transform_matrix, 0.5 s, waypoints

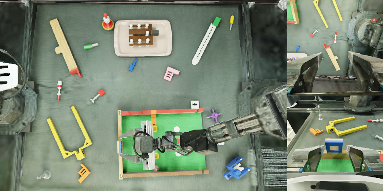R -140 54 70, -6 92 -40, 100 6 -1, 50. L 1 294 335, -1 -1 -100, -5 100 -1, 51. Camera -116 -4 858, 18 -2 -98, 0 -100 2
right matrix: -0.012 0.998 -0.056 -0.140 0.399 0.056 0.915 0.054 0.917 -0.011 -0.399 0.070; gripper: 0.050
left matrix: -0.999 -0.049 -0.005 0.001 -0.049 0.999 -0.011 0.294 0.006 -0.010 -1.000 0.335; gripper: 0.051

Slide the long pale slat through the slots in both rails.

right matrix: 0.280 0.929 -0.241 -0.156 0.569 0.042 0.821 0.025 0.773 -0.367 -0.517 0.162; gripper: 0.051
left matrix: -0.747 -0.664 -0.031 0.029 -0.664 0.747 -0.003 0.271 0.025 0.019 -1.000 0.294
